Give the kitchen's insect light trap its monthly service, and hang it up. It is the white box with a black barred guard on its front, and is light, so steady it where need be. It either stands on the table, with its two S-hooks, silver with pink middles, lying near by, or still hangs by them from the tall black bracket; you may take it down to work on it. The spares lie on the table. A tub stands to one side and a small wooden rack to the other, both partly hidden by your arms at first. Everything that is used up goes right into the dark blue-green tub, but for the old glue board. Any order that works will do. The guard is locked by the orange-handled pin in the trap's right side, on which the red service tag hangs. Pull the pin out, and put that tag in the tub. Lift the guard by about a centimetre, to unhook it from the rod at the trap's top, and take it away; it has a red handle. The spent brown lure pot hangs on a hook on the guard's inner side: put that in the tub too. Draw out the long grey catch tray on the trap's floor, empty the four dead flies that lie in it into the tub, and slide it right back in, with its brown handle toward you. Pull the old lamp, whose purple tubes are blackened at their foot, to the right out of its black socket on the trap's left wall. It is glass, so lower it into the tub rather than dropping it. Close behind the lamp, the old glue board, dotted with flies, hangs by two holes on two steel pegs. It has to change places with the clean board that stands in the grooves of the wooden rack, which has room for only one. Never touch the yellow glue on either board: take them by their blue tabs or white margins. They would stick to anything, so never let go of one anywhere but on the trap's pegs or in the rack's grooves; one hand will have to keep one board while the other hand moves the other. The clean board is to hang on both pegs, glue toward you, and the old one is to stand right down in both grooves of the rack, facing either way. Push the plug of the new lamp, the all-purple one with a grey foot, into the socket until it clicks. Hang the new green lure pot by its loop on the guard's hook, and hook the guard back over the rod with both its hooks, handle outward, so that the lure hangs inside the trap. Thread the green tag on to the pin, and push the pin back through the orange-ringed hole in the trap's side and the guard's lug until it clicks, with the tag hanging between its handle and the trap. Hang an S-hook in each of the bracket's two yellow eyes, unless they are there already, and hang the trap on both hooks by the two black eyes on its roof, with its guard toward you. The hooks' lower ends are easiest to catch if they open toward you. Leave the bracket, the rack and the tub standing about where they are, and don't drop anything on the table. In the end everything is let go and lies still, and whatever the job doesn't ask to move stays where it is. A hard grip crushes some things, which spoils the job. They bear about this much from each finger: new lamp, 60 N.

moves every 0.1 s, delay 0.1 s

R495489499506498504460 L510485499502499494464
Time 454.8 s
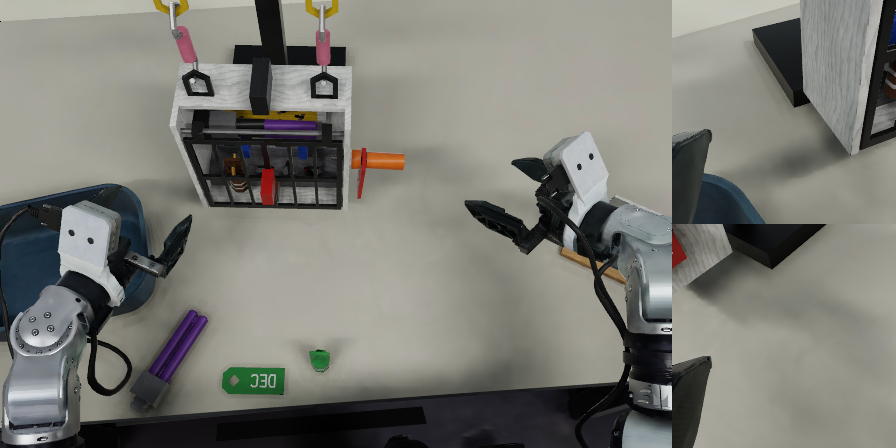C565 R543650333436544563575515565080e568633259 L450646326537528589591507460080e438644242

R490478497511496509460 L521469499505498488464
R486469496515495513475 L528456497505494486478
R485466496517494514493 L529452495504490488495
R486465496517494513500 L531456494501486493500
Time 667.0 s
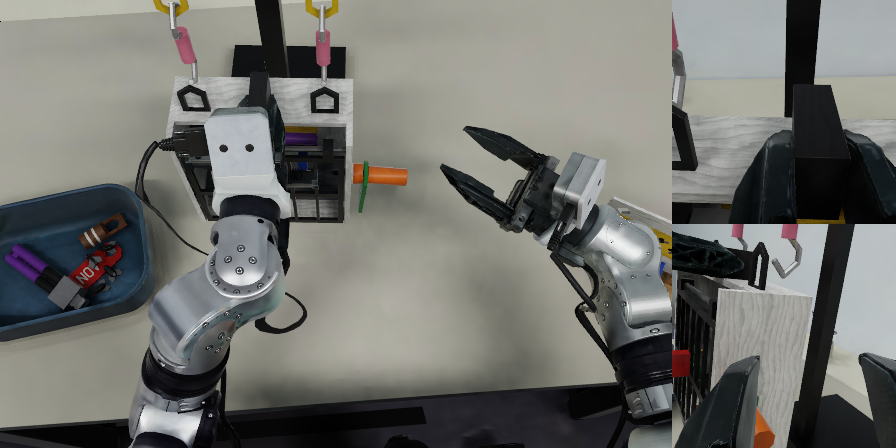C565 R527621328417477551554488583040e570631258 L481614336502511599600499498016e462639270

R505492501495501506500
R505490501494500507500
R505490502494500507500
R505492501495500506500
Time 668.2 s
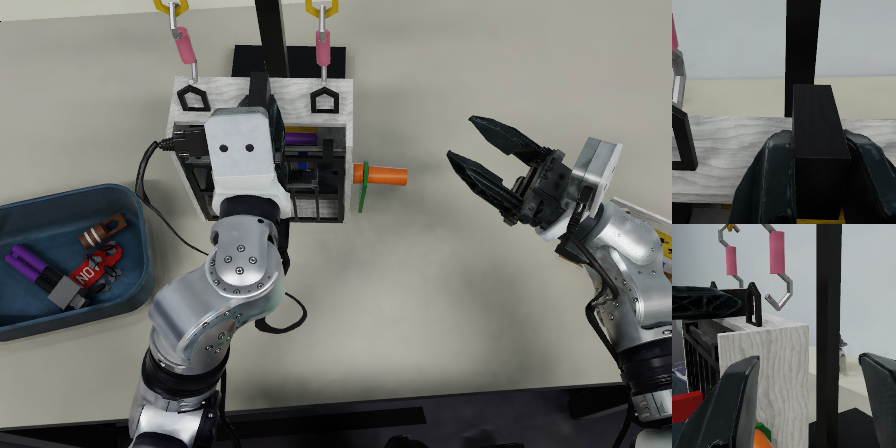C565 R528616328420472552554503584040e570630257 L481614336502511599600499498016e462639270

hold
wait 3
L499498502501501500490
L498495504501503500490
L498495503
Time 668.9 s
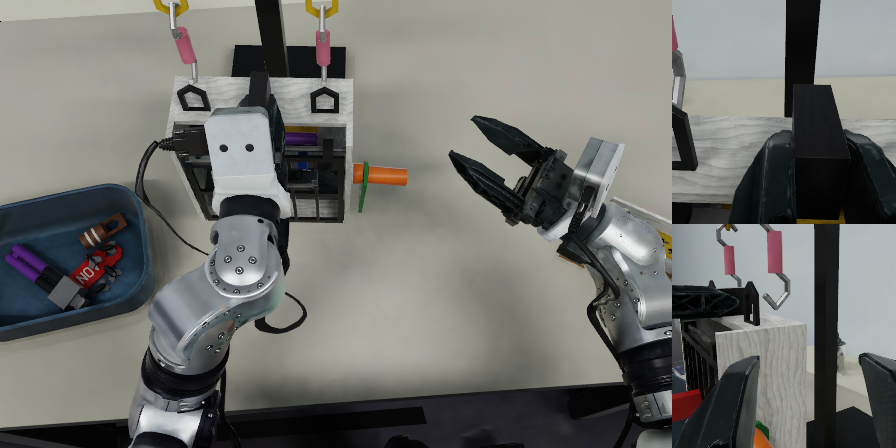C565 R528617328420472553554503584040e571630257 L481614337503510599600499497016e462639270

L497498502
L498501505
L499502508
L499501510
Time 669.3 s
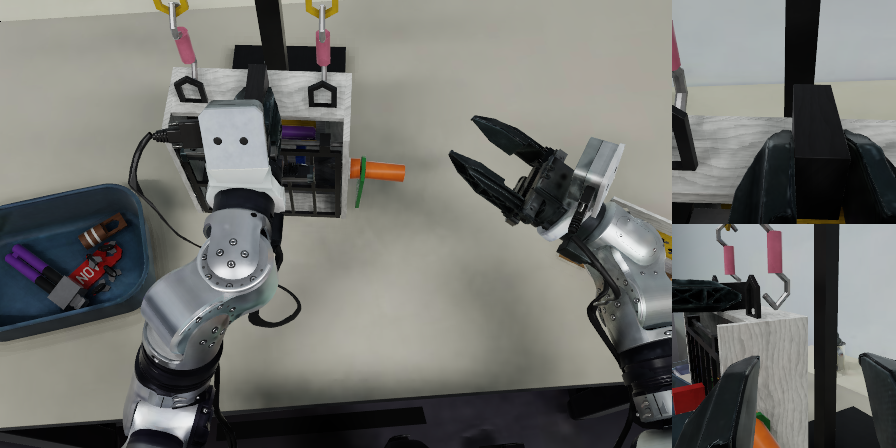C565 R528617328420472553554503584040e571630257 L481613338504510599600499496016e461638271

L500501511
L499503511
L498505510
L498503506
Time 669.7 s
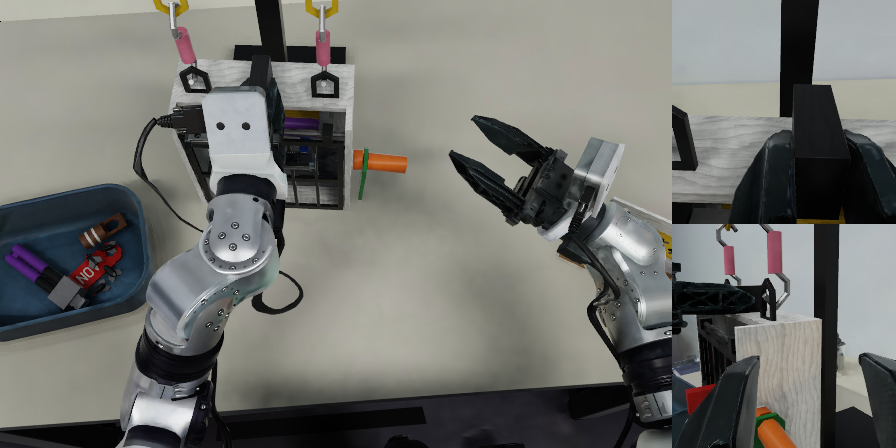C565 R528617328420472553554503584040e571630257 L482614341505511599600498495016e460638271

L498500503
L498502502
L497504502
L497506502
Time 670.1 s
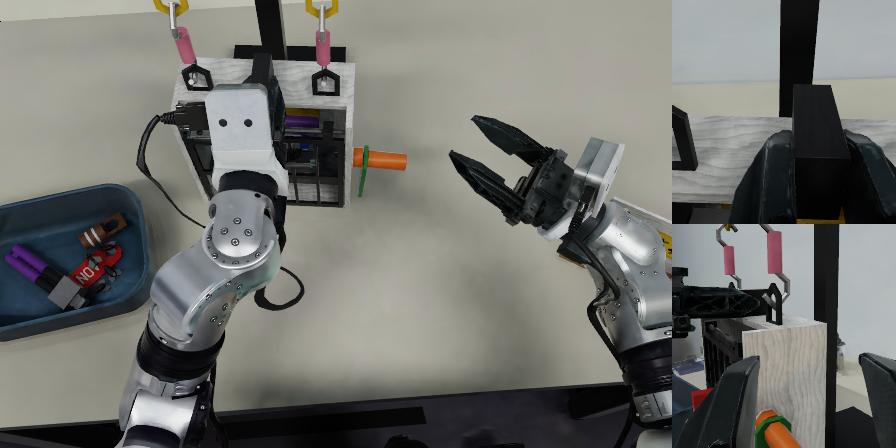C565 R528617328420472553554503584040e571630257 L482615342505510599600498495016e460638271

L497508501
L497508501
L498507501
L498505501
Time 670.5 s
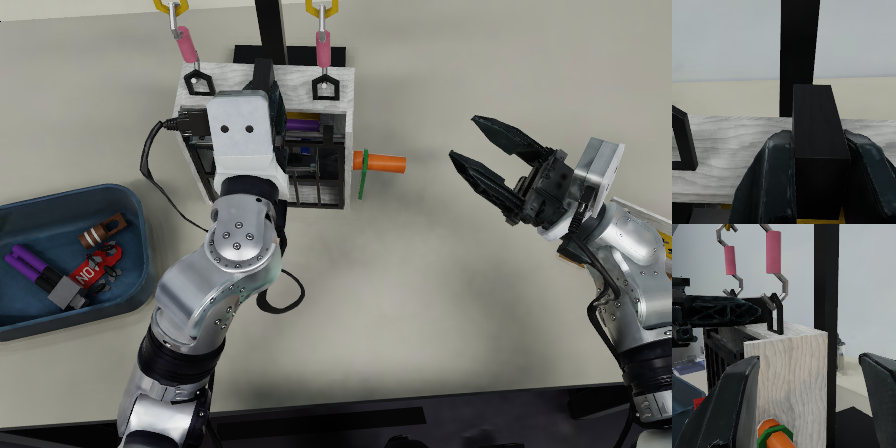C565 R528617328420472553554503584040e571630257 L482617342505510599600498495016e460639270

L497505501
L497505500
L497505500
L497505500
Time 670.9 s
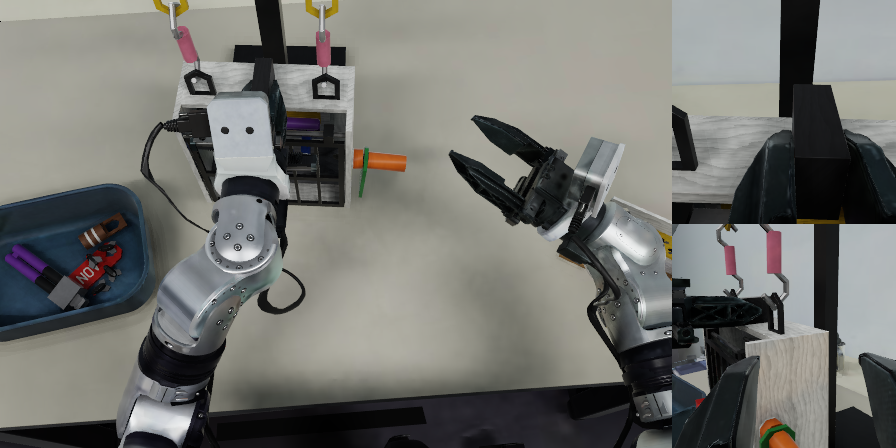C565 R528617328420472553554503584040e571630257 L482617343505509599600498495016e460639270

L497505500
L498505500
L499504500
L499504500
L500504500
L500503500
L500503500
L500503500
L500503500
L500503500
L500503500
L500503500
L500502500
L500502500
L500502500
L500502500
hold
L500502500499500500529
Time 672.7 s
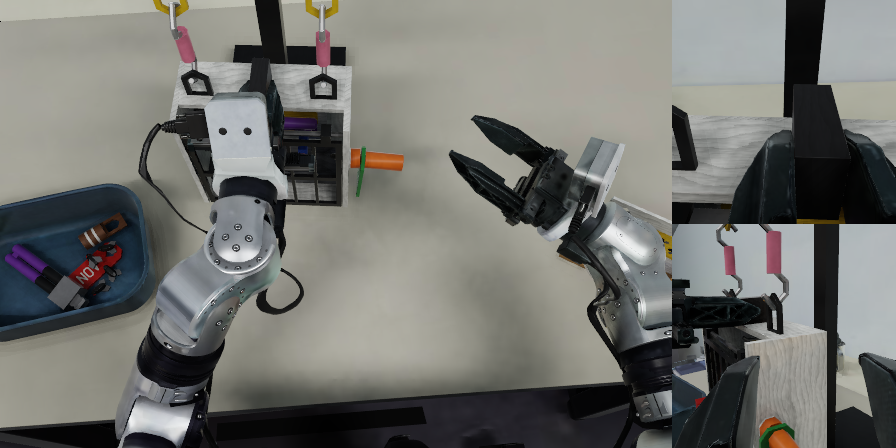C565 R529617328420472553554503584040e571630257 L481617343505508600600498496016e459639270

L500502500499500500529
L500498500500500500522
L499498500500499500505
L499498501
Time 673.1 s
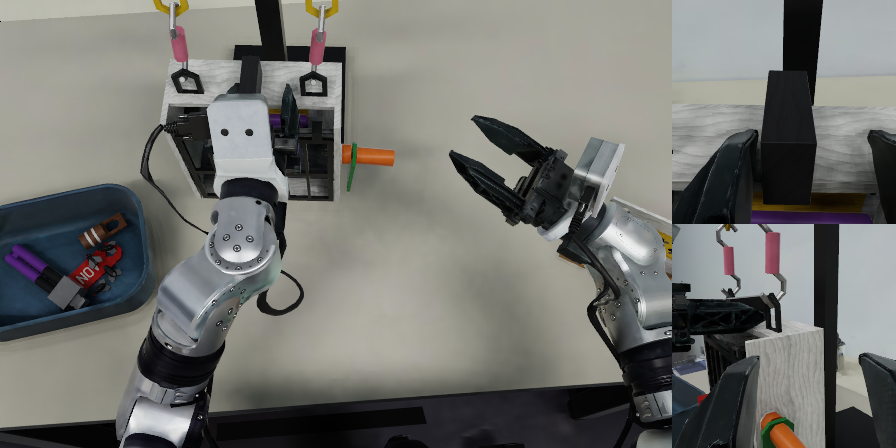C565 R529617328420472553554503584040e571630257 L481618342505510599600499495043e459639269

L499497501
L500497501
L498496485
L497496470
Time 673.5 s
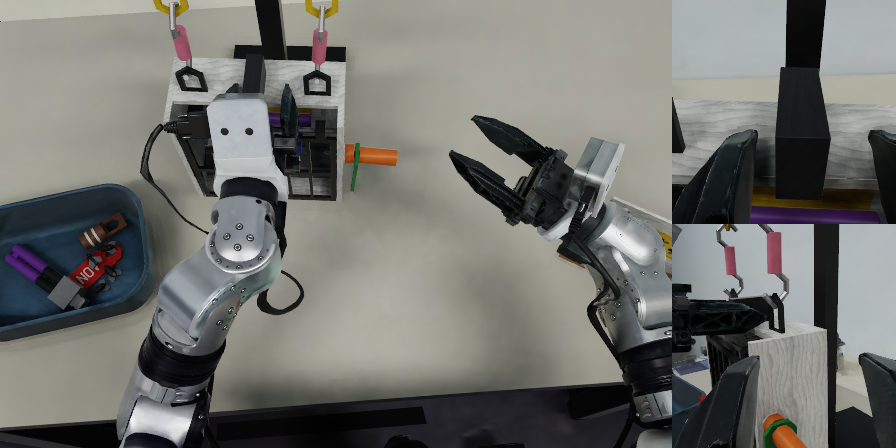C565 R529617328420472553554503584040e571630257 L481618342503511599600499497043e459640269

L499495465502502499500
L491496467503505499500
L483500469503507499500
L479501471504508499500
